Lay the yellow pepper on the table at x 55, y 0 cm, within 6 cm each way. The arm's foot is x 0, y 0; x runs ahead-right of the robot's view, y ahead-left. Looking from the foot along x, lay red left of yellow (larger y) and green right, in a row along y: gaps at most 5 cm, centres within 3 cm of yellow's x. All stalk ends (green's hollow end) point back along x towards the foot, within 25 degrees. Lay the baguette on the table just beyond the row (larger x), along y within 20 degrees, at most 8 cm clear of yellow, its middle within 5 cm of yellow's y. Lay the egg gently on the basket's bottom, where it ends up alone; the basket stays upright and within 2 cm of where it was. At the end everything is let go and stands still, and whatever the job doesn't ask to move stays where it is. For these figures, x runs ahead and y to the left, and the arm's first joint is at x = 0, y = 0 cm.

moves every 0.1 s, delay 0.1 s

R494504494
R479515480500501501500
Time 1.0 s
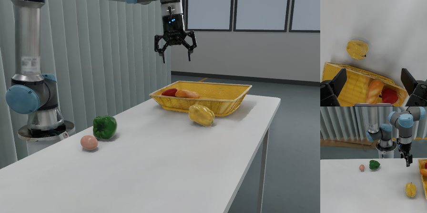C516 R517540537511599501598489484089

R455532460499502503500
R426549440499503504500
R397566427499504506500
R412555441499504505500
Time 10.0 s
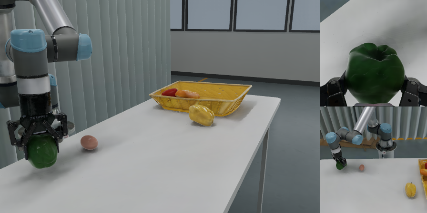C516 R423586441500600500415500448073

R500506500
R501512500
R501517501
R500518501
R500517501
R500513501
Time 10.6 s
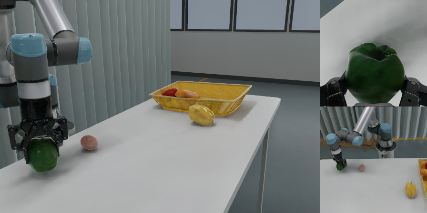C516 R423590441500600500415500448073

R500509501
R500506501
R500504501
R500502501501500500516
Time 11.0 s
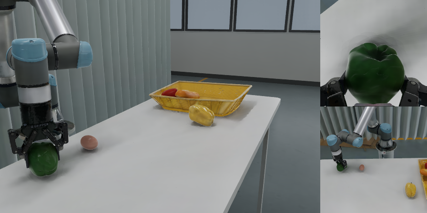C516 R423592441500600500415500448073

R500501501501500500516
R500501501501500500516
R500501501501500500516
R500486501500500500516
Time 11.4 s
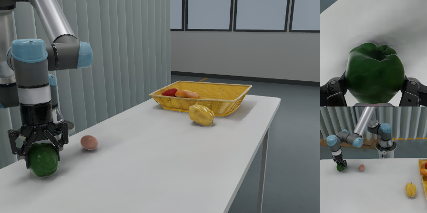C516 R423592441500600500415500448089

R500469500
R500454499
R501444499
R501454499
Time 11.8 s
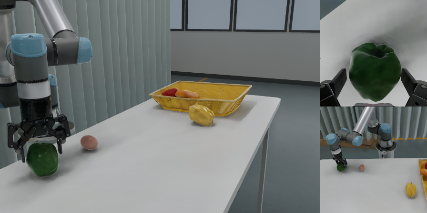C516 R423585441500600500415500448089

R500467500
R500479500
R500488500
R501493499
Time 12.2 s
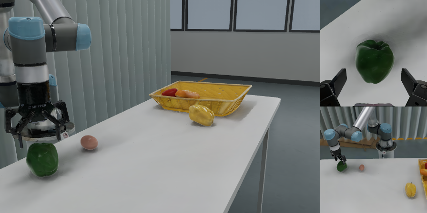C516 R423578441500600500415500448089

R501495499
R501497499
R501498500
hold
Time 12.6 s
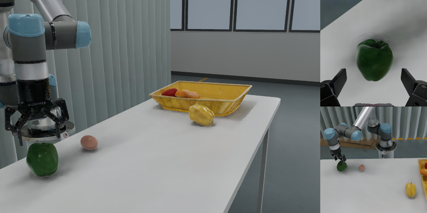C516 R423577441500600500415500448089

hold
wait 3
R507501501
R528500505501498501500
R560499513501495501500
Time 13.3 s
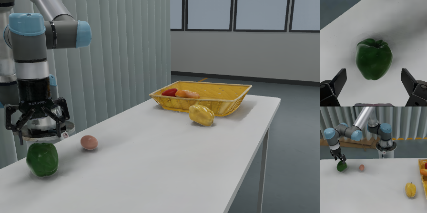C516 R424577441500600500415500448089

R598497526501491501500
R635496544500487500500
R614496540500489500500
R635496559500487500500
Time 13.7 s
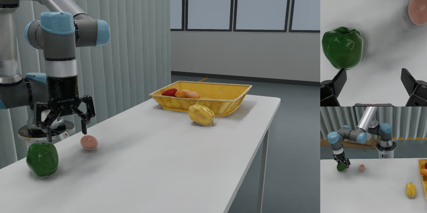C516 R448576447500600500419500441089

R600497547500490500500
R624496570500487500500
R594498557500490500500
R619497585500487500500
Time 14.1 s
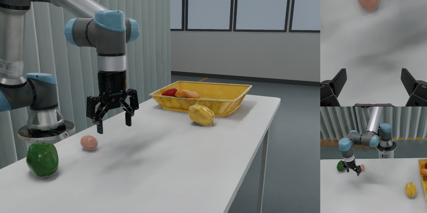C516 R476575460500600500425500434089

R590498569500490500500
R611497599500488500500
R584498579500490500500
R599498608500488501500
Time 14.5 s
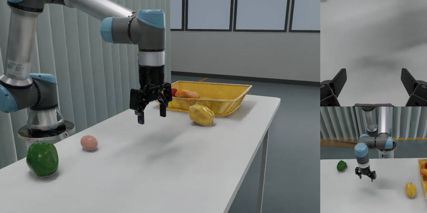C516 R501574479500600500432500427089

R574499585501491501500
R584498611501489501500
R562499586500491500500
R567499606500490500500
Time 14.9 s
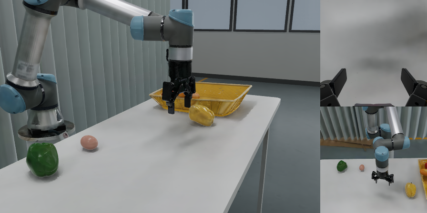C516 R521573502500600500438500421089

R564499615500489500500
R550499594500491500500
R543500590500492500500
R531500570500494500500
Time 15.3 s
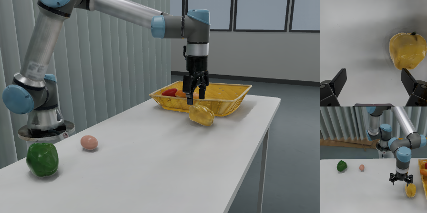C516 R536573526500600500445500416089

R521500549500496501500
R512501531
R507501517
R503501508
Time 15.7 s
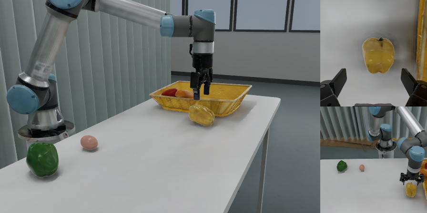C516 R541573538500600500448500415089

R502501503
hold
hold
hold
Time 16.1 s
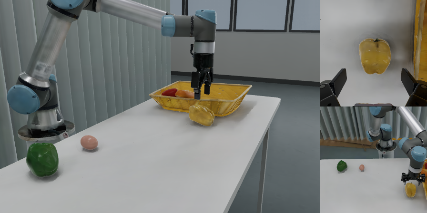C516 R541573539500600500448500415089

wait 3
R499506500
R499512500
R499518500
R499522500
R499524500
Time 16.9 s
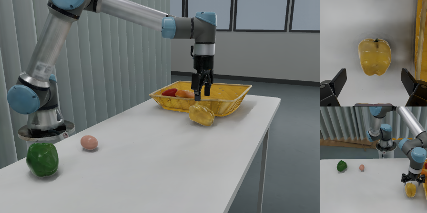C516 R541576539500600500448500415089

R499524500
R499524500
R499524500
R499525500
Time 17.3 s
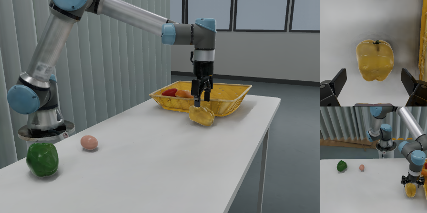C516 R541581539500600500448500415089

R499525500
R499526500
R499524500
R500522500
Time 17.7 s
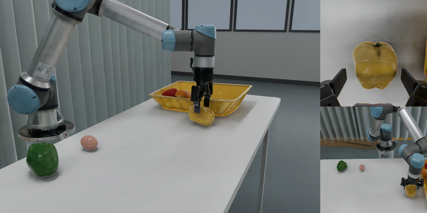C516 R541587539500600500448500415089

R500520500
R499517500
R499513500
R499509500500499500460
